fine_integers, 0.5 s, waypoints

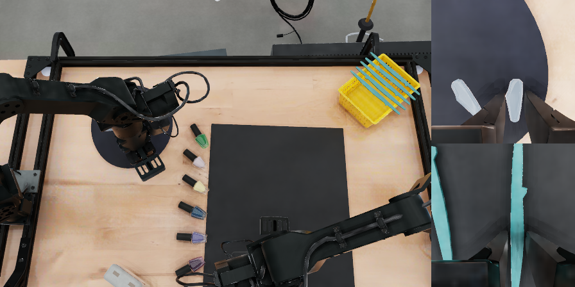R -118 -77 15, 2 -4 -100, 100 -3 2, 13. L 131 209 16, -2 1 -100, -86 -52 1, 13. Camera -192 23 887, 37 2 -93, 1 -100 -2
-11793,-7671,1541,22288,21592,-189,1285,13052,20886,1561,27353,-15425,-358,1259

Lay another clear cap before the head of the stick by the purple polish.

-11888,-7725,3421,22274,21620,-223,1188,13065,20915,1535,27319,-15476,-310,124
